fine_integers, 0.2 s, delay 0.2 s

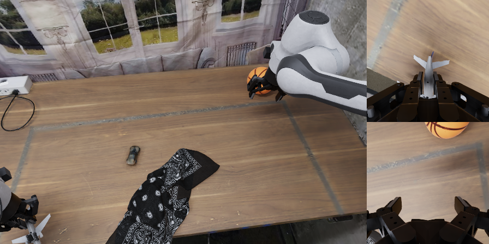R 670 -373 156, 15 6 -99, -19 -98 -9, 85. L 370 392 74, 0 -3 -100, 49 -87 2, 15. Camera 106 -13 791, 61 -8 -79, -13 -99 0
66980,-37345,15551,-30440,2943,-2153,8497,37003,39179,7361,30161,7807,-96,1547

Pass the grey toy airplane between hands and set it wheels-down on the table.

63633,-32003,17254,-28744,3470,-170,8500,39512,34003,10253,28622,6448,-212,19
